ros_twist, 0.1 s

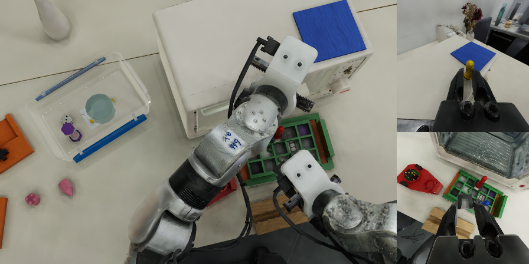R 230 -158 80, 63 24 -74, 46 -88 11, 25. L 386 -192 208, 66 -64 -40, -70 -72 1, 10. Camera 142 16 819, 25 -5 -97, -21 -98 0

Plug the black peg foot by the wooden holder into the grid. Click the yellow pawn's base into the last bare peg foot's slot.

right_twist: {linear: {x: 0.021, y: 0.018, z: -0.020}, angular: {x: 0.19, y: -0.13, z: -0.71}}
right_gripper: {position: 0.000}
left_twist: {linear: {x: 0.000, y: 0.000, z: 0.000}, angular: {x: 0.00, y: 0.00, z: 0.00}}
left_gripper: {position: 0.000}
